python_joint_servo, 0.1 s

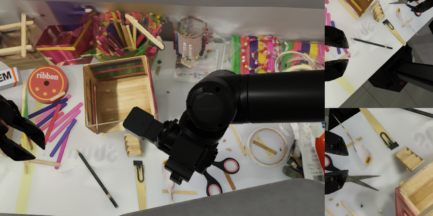R joints -78 -16 108 -99 -129 58 -54, 252 -9 63, -2 -3 -100, 88 -47 -1, 29. L joints -6 74 -26 -100 2 -27 -82, 262 316 132, -32 -38 -87, -76 64 0, 21. Camera 153 36 897, 28 2 -96, 6 -100 0
right.servo_j([-1.363, -0.271, 1.883, -1.724, -2.252, 1.010, -0.935])
right.gripper.move(0.029)
left.servo_j([-0.108, 1.288, -0.447, -1.740, 0.035, -0.477, -1.430])
left.gripper.move(0.021)

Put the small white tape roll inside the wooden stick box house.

right.servo_j([-1.395, -0.326, 1.830, -1.798, -1.781, 1.288, -0.516])
right.gripper.move(0.028)
left.gripper.move(0.022)
